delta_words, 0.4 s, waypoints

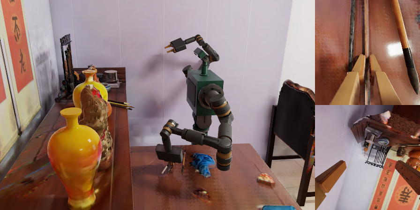R 82 362 2359, -93 35 -11, 23 30 -93, 72. L 84 874 1397, 17 89 42, 94 -1 -35, 6. Camera 893, 0 34 94, 100 0 0

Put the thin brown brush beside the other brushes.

R right 0 L left 56 up 131 away 71 ccw 24 close 6
